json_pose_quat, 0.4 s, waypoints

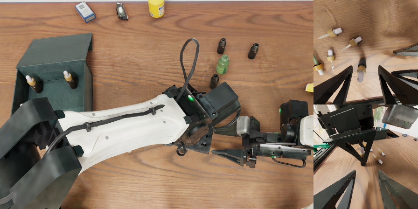R 225 -112 62, 12 96 -25, 99 -12 -1, 49. L 228 -39 68, 19 -6 -98, -19 -98 2, 56. Camera 6 -4 711, 44 7 -90, 5 -100 -5
{"right": {"position": [0.225, -0.112, 0.062], "rotation": [0.408, -0.596, -0.521, -0.455], "gripper": 0.049}, "left": {"position": [0.228, -0.039, 0.068], "rotation": [0.021, 0.990, -0.094, 0.099], "gripper": 0.056}}

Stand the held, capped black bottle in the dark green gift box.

{"right": {"gripper": 0.050}, "left": {"position": [0.220, -0.030, 0.037], "rotation": [0.004, 0.992, -0.096, 0.079]}}
